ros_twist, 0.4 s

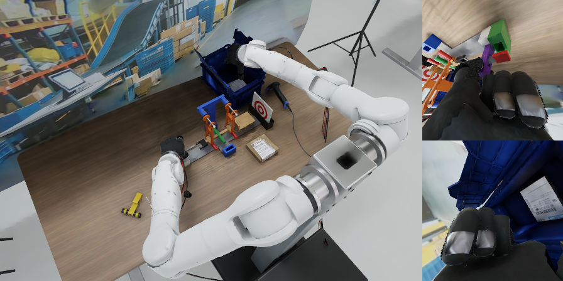R 661 -280 182, -7 -34 -94, -100 6 6, 91, tips -62 -86 189, -54 -208 189, -19 -128 102, 4 -122 105, 16 -120 95. L 473 184 101, -2 -58 -81, 100 -2 -1, 17, tips -13 118 192, -17 152 194, -21 118 118, -1 114 120, 10 115 110. Camera -109 453 1187, 43 -31 -85, -58 -81 0

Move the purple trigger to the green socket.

right_twist: {linear: {x: 0.000, y: 0.000, z: 0.000}, angular: {x: 0.00, y: 0.00, z: 0.00}}
right_gripper: {position: 0.093}
right_thumb: {thumb_x: 0.000, thumb_y: 0.000, thumb_z: 0.000}
right_index: {index_x: 0.000, index_y: 0.000, index_z: 0.000}
right_middle: {middle_x: 0.000, middle_y: 0.000, middle_z: 0.000}
right_ring: {ring_x: 0.000, ring_y: 0.000, ring_z: 0.000}
right_little: {little_x: 0.000, little_y: 0.000, little_z: 0.000}
left_twist: {linear: {x: 0.000, y: -0.001, z: 0.070}, angular: {x: 0.00, y: -0.01, z: 0.00}}
left_gripper: {position: 0.003}
left_thumb: {thumb_x: 0.000, thumb_y: 0.000, thumb_z: 0.000}
left_index: {index_x: 0.000, index_y: 0.000, index_z: 0.000}
left_middle: {middle_x: 0.000, middle_y: 0.000, middle_z: 0.000}
left_ring: {ring_x: 0.000, ring_y: 0.000, ring_z: 0.000}
left_little: {little_x: 0.000, little_y: 0.000, little_z: 0.000}
